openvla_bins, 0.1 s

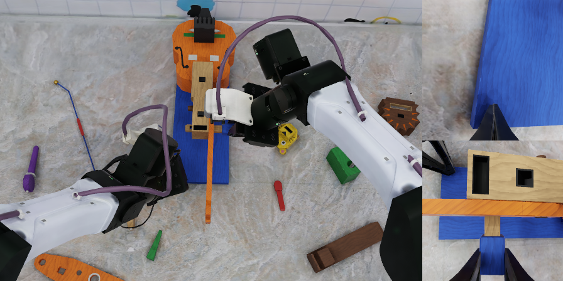R 41 -22 834, -50 25 83, 2 -96 29, 19. L -71 64 887, 30 -8 95, 91 -29 -31, 0. Camera 841, 2 -47 -88

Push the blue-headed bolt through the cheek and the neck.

127 128 128 128 128 128 0 128 128 128 128 128 128 0
